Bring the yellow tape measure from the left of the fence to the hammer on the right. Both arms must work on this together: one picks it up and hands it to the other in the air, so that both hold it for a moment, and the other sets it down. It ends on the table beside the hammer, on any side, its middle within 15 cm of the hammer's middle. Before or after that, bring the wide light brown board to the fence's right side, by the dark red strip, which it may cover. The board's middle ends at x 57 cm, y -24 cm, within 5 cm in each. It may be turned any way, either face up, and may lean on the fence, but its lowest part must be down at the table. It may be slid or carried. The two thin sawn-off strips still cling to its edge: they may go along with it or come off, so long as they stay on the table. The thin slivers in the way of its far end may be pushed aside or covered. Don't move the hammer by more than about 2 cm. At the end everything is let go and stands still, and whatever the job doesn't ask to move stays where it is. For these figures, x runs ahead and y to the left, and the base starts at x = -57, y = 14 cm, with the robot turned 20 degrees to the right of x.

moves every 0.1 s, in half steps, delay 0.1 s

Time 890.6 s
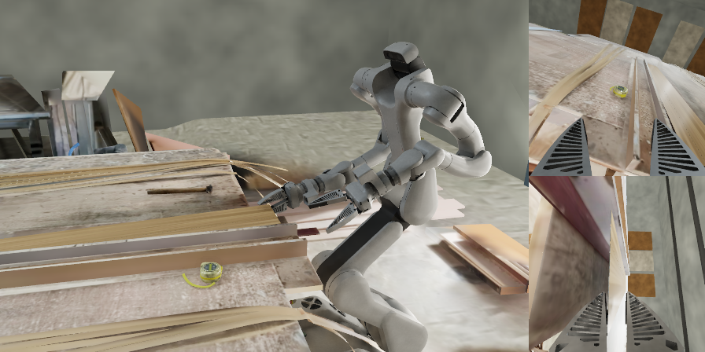C520 R496687684413518454483402494033e642643757 L537664603412545482468474591110e684637652 E500530

R525532513523500466500 L355518460487532472500e318532196
R539520521513500481500 L353524447481536465500e325450179
R548508526504500495500 L348532432479538458500e306396190
R559516530 L342534413476538455500e282352219
R559514532 L345526389473532456500e277320277
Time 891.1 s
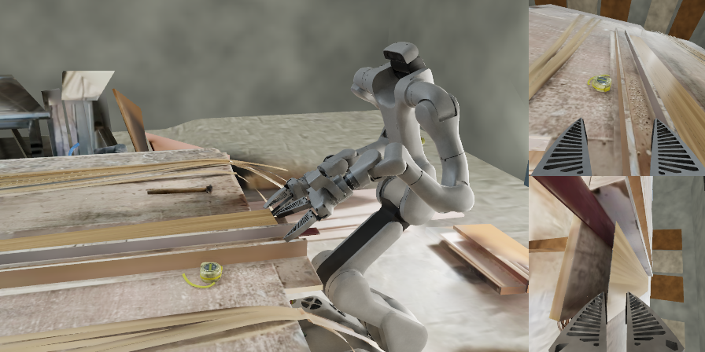C520 R503691686418537456468407483034e647638760 L509673604421562503490482598110e649644603 E500530

R557502531496500492500 L351514378476526461500e288306345
R557492531491502490500 L354502392480526467500e295304407
R541470521479502488500 L360494398482522472500e308312454
R529454513469502485500 L362484410485520477500e310316495
R519456507475500487500 L381470423488516485500e344346520
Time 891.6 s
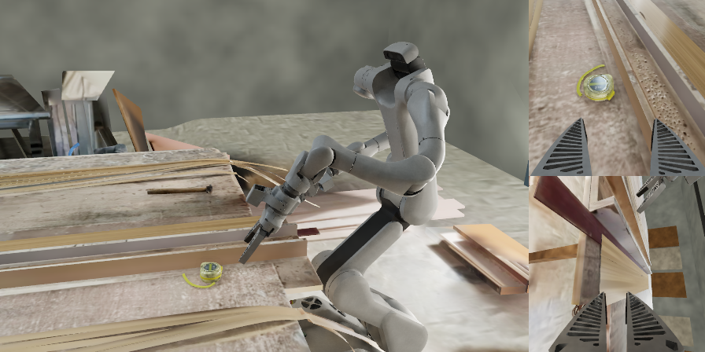C520 R513686692419536454464407492034e655629766 L483686593445583512511493599110e607611575 E500530

R516470504483500489500 L399458438490512492500e371376539
R512492502492498493500 L429448466495504502500
R510506502 L465464492
R508512501 L492490499
R508512503
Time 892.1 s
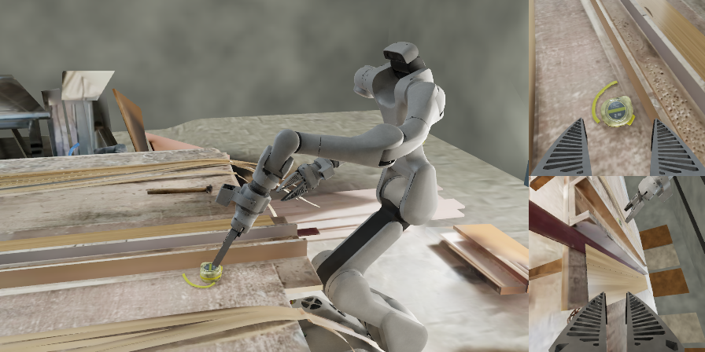C520 R514677694420533449459409506034e657626769 L466683583454588511519497598110e583589579 E500530

R508512503
R508512503
R506508500
R504506501
hold
